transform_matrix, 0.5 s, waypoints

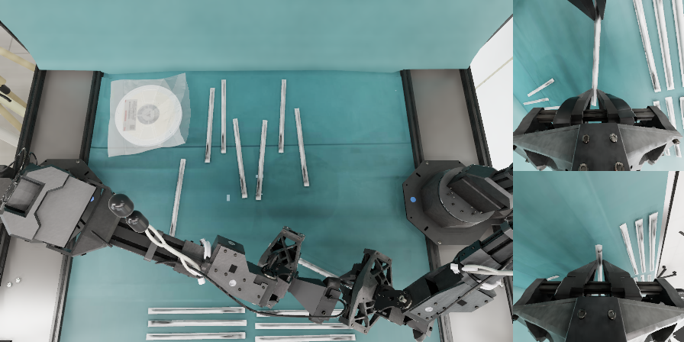R -183 -203 55, 13 28 -95, -90 43 0, 7. L -127 -76 69, 25 -25 -94, -86 39 -33, 8. Camera -156 -16 796, 29 1 -96, 1 -100 -1
right matrix: -0.406 -0.905 0.128 -0.183 -0.860 0.426 0.280 -0.203 -0.308 0.004 -0.951 0.055; gripper: 0.007
left matrix: -0.445 -0.860 0.249 -0.127 -0.888 0.386 -0.250 -0.076 0.119 -0.332 -0.936 0.069; gripper: 0.008

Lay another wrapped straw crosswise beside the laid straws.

right matrix: -0.157 -0.986 0.053 -0.212 -0.938 0.166 0.305 -0.194 -0.310 -0.001 -0.951 0.044; gripper: 0.005
left matrix: -0.191 -0.929 0.316 -0.195 -0.977 0.148 -0.153 -0.061 0.095 -0.338 -0.936 0.049; gripper: 0.005
